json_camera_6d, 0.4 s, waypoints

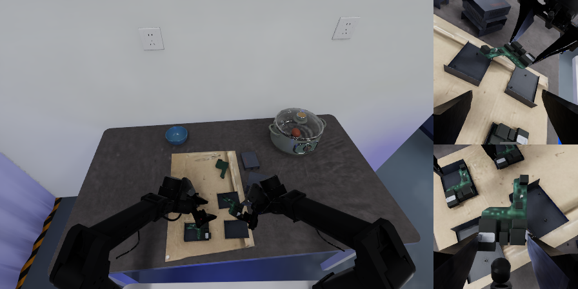R 96 257 795, -65 38 66, 37 -60 71, 60. L -29 247 778, 82 28 49, 38 36 -85, 86. Camera 837, -1 -67 -74
{"right": {"position": [0.096, 0.257, 0.795], "rotation": [-0.661, -0.708, -0.250, 0.373, -0.599, 0.709], "gripper": 0.060}, "left": {"position": [-0.029, 0.247, 0.778], "rotation": [0.419, -0.887, -0.192, 0.384, 0.365, -0.848], "gripper": 0.086}}

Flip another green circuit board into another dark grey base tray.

{"right": {"position": [0.127, 0.285, 0.785], "rotation": [-0.827, -0.447, -0.341, 0.111, -0.724, 0.681], "gripper": 0.019}, "left": {"position": [-0.011, 0.278, 0.779], "rotation": [0.650, -0.688, -0.324, 0.244, 0.592, -0.768], "gripper": 0.086}}
